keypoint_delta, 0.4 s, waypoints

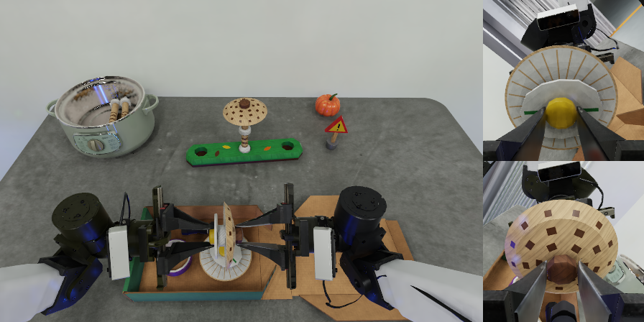R 2 422 200, -100 4 1, -1 -57 82, 26. L -55 421 198, 100 1 4, 2 74 -68, 26. Camera 605, 0 76 65, 100 0 0

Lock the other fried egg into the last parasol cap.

R501501500501484518501515476 L490502499499481515501519478
